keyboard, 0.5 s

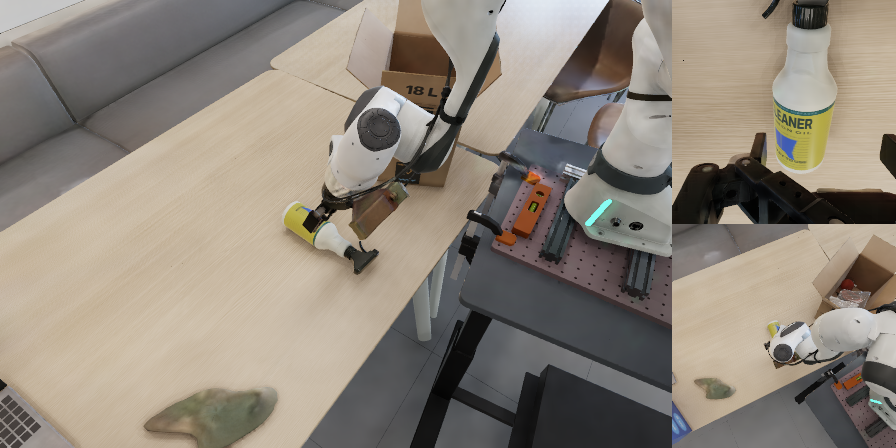R -17 725 653, -25 92 30, -66 7 -75, 84. Camera 848, 1 75 66, 100 -1 0

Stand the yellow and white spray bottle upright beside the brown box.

> a11 f48 w22
